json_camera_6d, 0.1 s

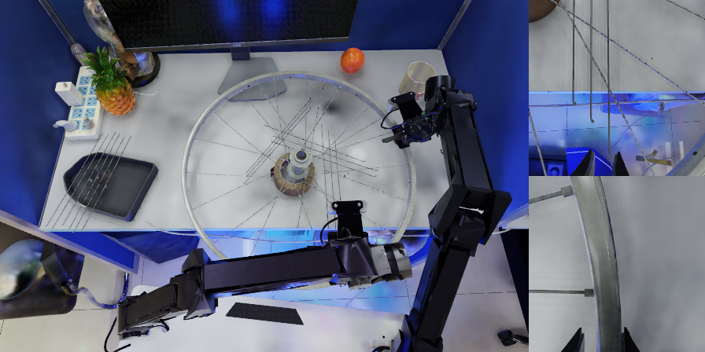R 368 -99 939, -8 16 98, 94 -31 13, 20. L 183 137 773, 14 -14 98, 99 -6 -15, 11. Camera 886, -2 -41 -91
{"right": {"position": [0.368, -0.099, 0.939], "rotation": [-0.320, -0.939, 0.125, 0.944, -0.305, 0.126], "gripper": 0.020}, "left": {"position": [0.183, 0.137, 0.773], "rotation": [-0.077, -0.988, -0.133, 0.987, -0.057, -0.150], "gripper": 0.011}}

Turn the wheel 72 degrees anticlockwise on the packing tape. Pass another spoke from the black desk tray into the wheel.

{"right": {"position": [0.369, -0.101, 0.938], "rotation": [-0.313, -0.942, 0.119, 0.947, -0.299, 0.119], "gripper": 0.044}, "left": {"position": [0.157, 0.132, 0.769], "rotation": [-0.082, -0.987, -0.135, 0.983, -0.058, -0.174], "gripper": 0.011}}
